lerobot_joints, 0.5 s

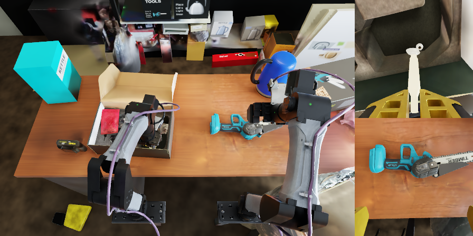R joints -13 78 97 -83 -6 -10, 276 -256 304, 45 1 -89, -2 -100 -2, 93. L joints -11 88 69 -74 0 6, 244 165 127, -4 1 -100, -29 -96 0, 6. Camera -83 35 923, 49 2 -87, 0 -100 -2
{"right_j1.pos": -13.3, "right_j2.pos": 77.8, "right_j3.pos": 96.8, "right_j4.pos": -83.1, "right_j5.pos": -6.5, "right_j6.pos": -10.4, "right_grip.pos": 100, "left_j1.pos": -10.9, "left_j2.pos": 87.7, "left_j3.pos": 68.8, "left_j4.pos": -73.6, "left_j5.pos": -0.2, "left_j6.pos": 6.0, "left_grip.pos": 6}

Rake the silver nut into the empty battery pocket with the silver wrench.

{"right_j1.pos": -13.3, "right_j2.pos": 77.8, "right_j3.pos": 96.8, "right_j4.pos": -83.1, "right_j5.pos": -6.5, "right_j6.pos": -10.4, "right_grip.pos": 100, "left_j1.pos": -11.9, "left_j2.pos": 89.6, "left_j3.pos": 71.1, "left_j4.pos": -74.5, "left_j5.pos": -0.6, "left_j6.pos": 4.9, "left_grip.pos": 0}
